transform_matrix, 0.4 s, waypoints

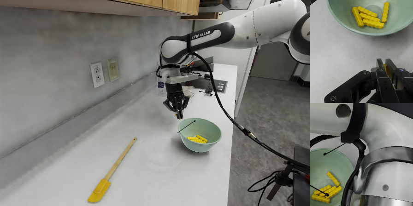R 651 3 73, -45 22 -86, 47 88 -3, 10. Camera 362 540 456, 56 -68 -47, -77 -64 1
matrix: -0.759 0.467 -0.455 0.651 0.415 0.884 0.215 0.003 0.503 -0.026 -0.864 0.073; gripper: 0.010

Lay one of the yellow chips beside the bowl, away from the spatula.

matrix: -0.752 0.410 -0.517 0.638 0.340 0.912 0.229 0.007 0.565 -0.004 -0.825 0.039; gripper: 0.000
